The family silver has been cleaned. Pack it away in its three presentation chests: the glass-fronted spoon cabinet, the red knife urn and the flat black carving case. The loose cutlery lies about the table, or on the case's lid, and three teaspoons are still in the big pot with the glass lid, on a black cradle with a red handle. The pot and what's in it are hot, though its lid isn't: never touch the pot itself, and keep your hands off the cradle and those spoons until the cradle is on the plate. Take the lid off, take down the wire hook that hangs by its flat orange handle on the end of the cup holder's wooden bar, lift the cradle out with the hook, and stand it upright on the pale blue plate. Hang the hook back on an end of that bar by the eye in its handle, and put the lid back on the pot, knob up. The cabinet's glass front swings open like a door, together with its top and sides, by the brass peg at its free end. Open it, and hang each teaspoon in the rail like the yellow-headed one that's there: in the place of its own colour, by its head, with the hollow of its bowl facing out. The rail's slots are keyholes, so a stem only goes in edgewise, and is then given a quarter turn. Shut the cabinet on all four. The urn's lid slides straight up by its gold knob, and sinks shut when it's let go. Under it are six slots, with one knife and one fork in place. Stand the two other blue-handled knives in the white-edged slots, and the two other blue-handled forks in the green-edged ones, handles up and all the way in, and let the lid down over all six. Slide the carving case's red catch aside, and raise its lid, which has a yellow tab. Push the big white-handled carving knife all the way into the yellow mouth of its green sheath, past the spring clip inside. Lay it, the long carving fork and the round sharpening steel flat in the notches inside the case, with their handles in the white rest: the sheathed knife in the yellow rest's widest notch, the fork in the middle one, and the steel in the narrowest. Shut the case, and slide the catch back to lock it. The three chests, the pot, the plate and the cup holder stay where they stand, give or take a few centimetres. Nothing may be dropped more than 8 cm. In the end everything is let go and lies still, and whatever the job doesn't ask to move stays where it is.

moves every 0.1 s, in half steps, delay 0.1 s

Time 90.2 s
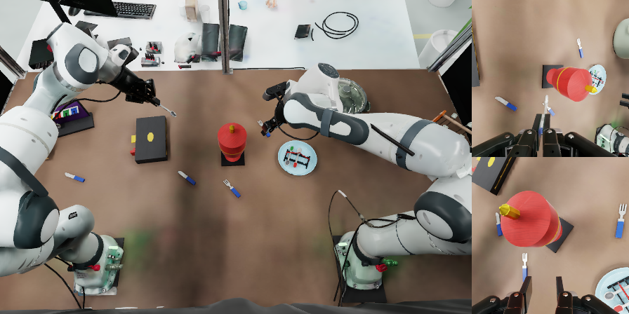C563 R533732393464593500581531550031e616630297 L424700408551586498586450511006e378631291

R549590494484554474500 L372550529495496517495
R548592492486554476500 L375548529495494517495
R552594494490552478500 L375550529497494515495
R555596494492552478500 L376552531498496517495
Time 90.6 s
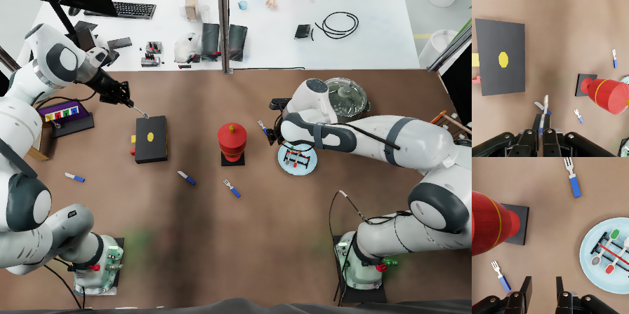C563 R544752391481598499598519510031e614631303 L396710415540592498590461517006e373630297

R555598494495550478500 L376558531498496517495
R556600493498546478500 L377556532498494517495
R553588496499538483500 L377558532497494515495
R549576497500530487500 L377558532497496515495
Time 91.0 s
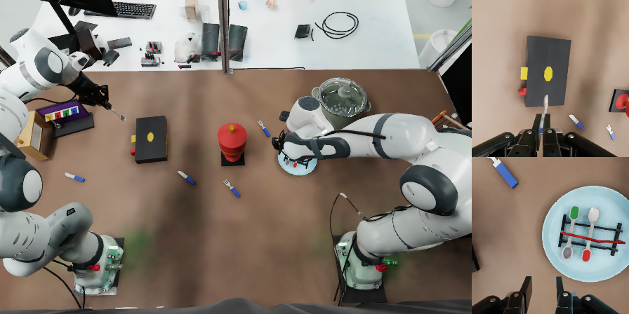C563 R556772389496600500597504475031e613632312 L370722421529596498594472522006e364631306

R533550499501518492500 L380562535497496515495
R523534500501510494500 L380564535498494517495
R510514500 L382566536498494517495
R504504499 L382566536498494517495
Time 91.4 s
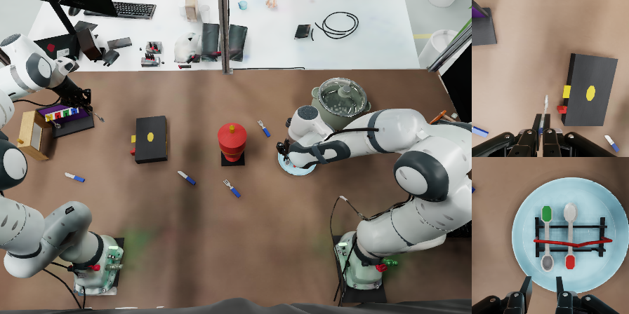C563 R561780388500600499594500466031e613634318 L344736428517598498595484526006e352633316

L382570539498494517495
L386574540500494516495
L396580540500494516495
L405584541500494516495
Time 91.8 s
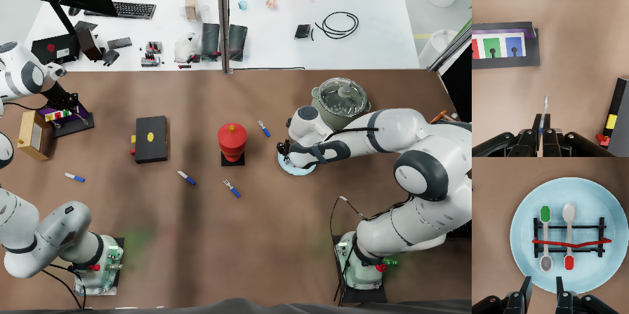C563 R561780388500600499594500466031e613634319 L319751435507600499595494531006e338640327

L436578539500496513495
L464572535499498508495e477542552
L482544532e490532542
L489524534
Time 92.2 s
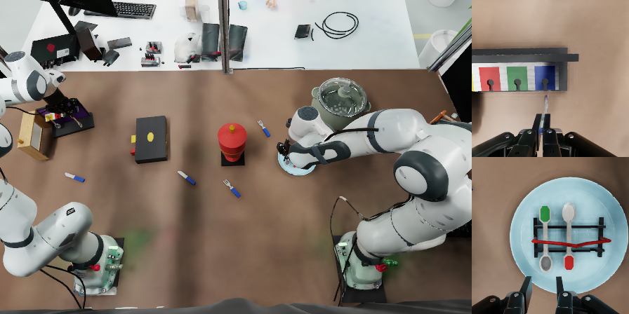C563 R561780388500600500594500466031e613634318 L310766443501600499595500533006e331648335

L491506520
L494504502
L500502497
hold
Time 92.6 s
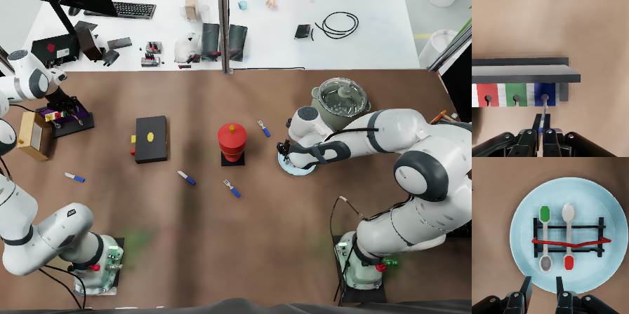C563 R561780388500600500594500466031e613634319 L308766445500600498594500533006e330650339

L500504497
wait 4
R500512503 L499500508
R499524506 L498498517501500504495
R500548510 L496500521
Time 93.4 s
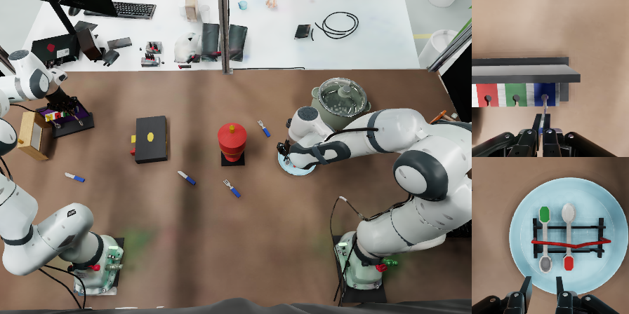C563 R562782388501600500594499466031e613635321 L308766447499600499595502533006e330651339

R498560514501502502500 L497502515
R499552511 L494502512
R498536507 L492500512
R498520504 L499500508
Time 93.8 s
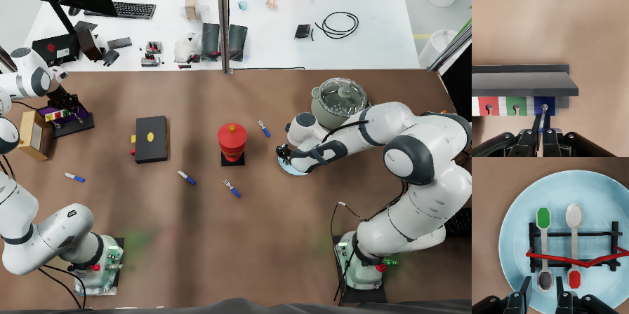C563 R562793390500600500594500465031e612639330 L307766449498600499594502533006e330652341

R497520503
R498514501
R500506503
hold
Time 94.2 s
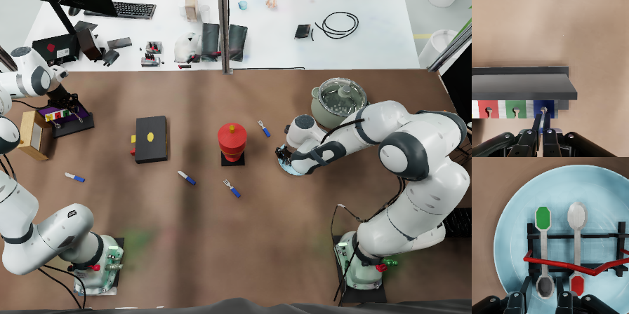C563 R562795390500600501594500465031e612641332 L307766450498600499594502533006e330653342

hold
hold
R500500500500500500469 L497498505
R500498500500500500469 L494498512
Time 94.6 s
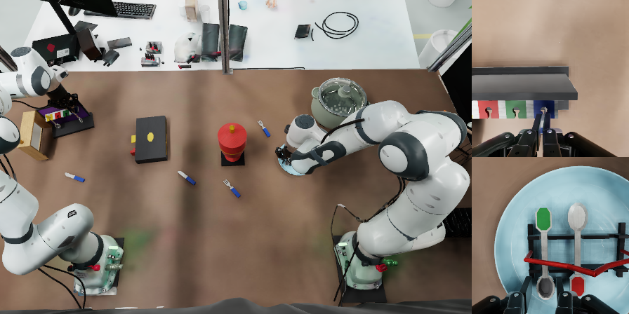C563 R562795390500600501594500465029e612641332 L307766450498600499594502533006e329653342

R500500500500500500471 L494500515
R500500500500500500478 L496500514
R500490500499500498478 L498500507500512500495
R503482500499500498478 L500498503500524500495
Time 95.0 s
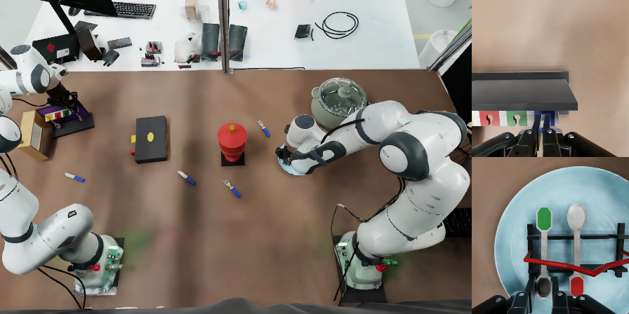C563 R562795390500600500594500465022e612640331 L306766452498600498596502529006e328655343

R503476485 L500498503500546500495
R504480466 L501500502500564500495
R495488443 L501500502502570499495
R487492433 L501500502502574499495
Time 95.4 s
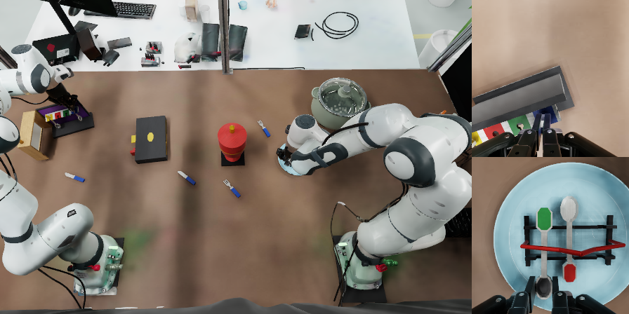C563 R562791384501600500594499465022e612637325 L307766452497600499599503485006e327655343

R477488426 L501500502502574499495
R474482426 L501500502501572502495
R469444443501488507490 L503500500503574500495
R469414458502476512490 L503500500502574499495
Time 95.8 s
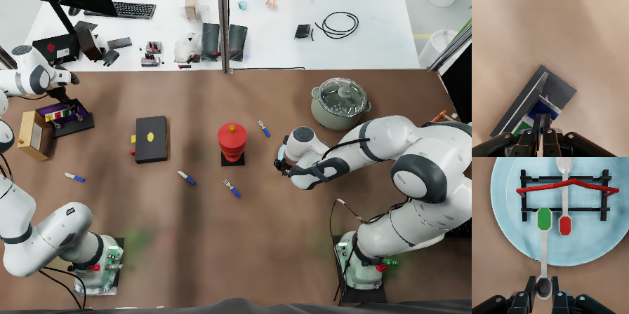C563 R556786370499600500595501469022e612633313 L307766452496600501575503434006e324656341

R463398483502458519490 L500502500502570499495
R454406494503442523490 L500502500500566500495
R445418511504436527490 L502504499500544500495
R445418521508436529490 L500504500502524499495
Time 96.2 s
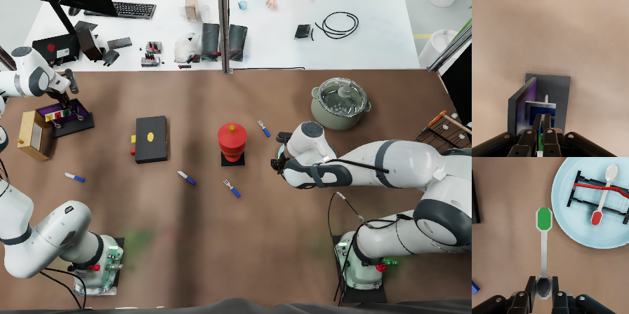C563 R546766369484599501598516508022e615630294 L307767452498600502538503407006e321656340

R442420524513438528490 L500504500500512500495
R445428524517440527490
R443430531519440526490
R440428533521442526490
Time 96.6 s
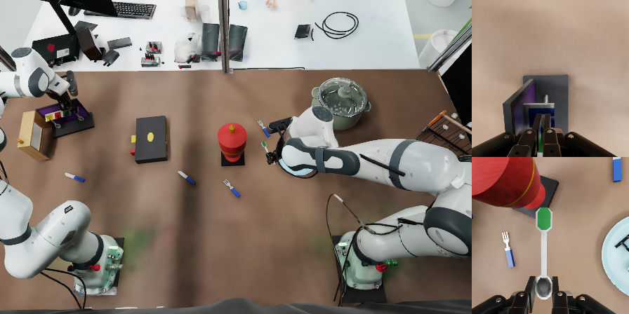C563 R534749375464593501578530555022e618629292 L307767452498600502532503405006e321657340

R438428537524444527490
R435430540527444527490
R431430542530446527490
R430426547530448527490
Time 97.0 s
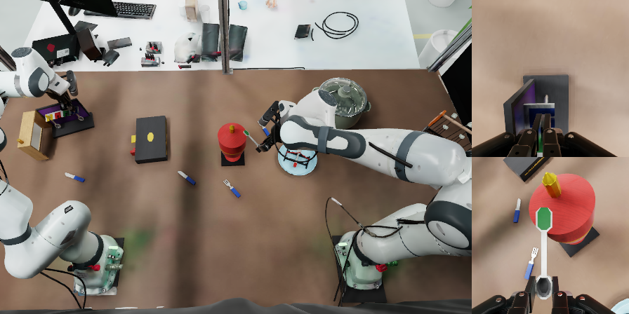C563 R520733383447585501542526587022e618629295 L307767452498600502533503406006e321657340

R426424545533454525490
R424422549533456525490
R426428542529466520490
R435438540521474516490
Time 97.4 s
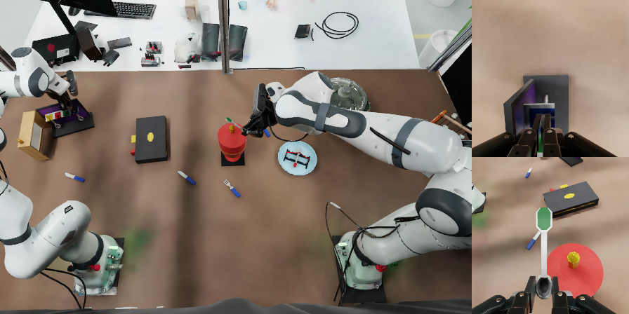C563 R505717392433574500508507599022e615630301 L307767452498600502533503406006e320657340

R453456528515484509490
R467468516508490507490
R488490507504496502490
R495498504
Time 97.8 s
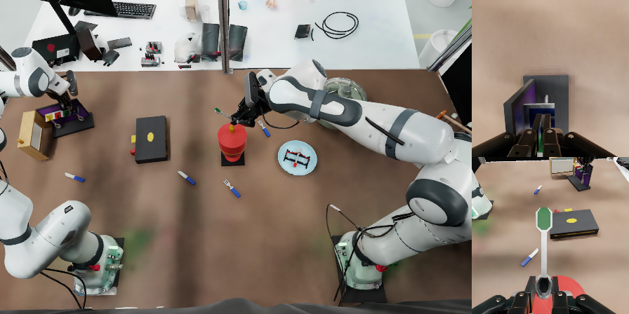C563 R497710396429571500499499600022e613631305 L307767452498600502533503406006e320657340

hold
hold
hold
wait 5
L500500500500500500514
